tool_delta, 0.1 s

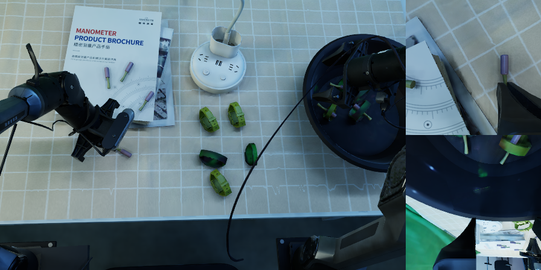R 323 718 365, -43 87 23, -33 9 -94, 78. L -132 834 244, 32 93 -18, -46 -1 -89, 5. Camera 851, 8 95 31, 100 -9 0

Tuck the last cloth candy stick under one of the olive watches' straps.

R436551533484499468501 L502502503499500500495
